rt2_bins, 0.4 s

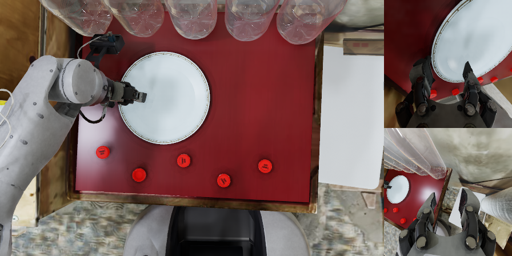R 421 -332 237, 74 35 -57, 25 -94 -25, 48. L 398 206 26, -2 -29 -96, -8 -95 29, 61. Camera 308 2 1018, 2 6 -100, 1 -100 -6

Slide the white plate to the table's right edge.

0 82 130 79 207 159 117 188 125 95 130 105 130 128 127
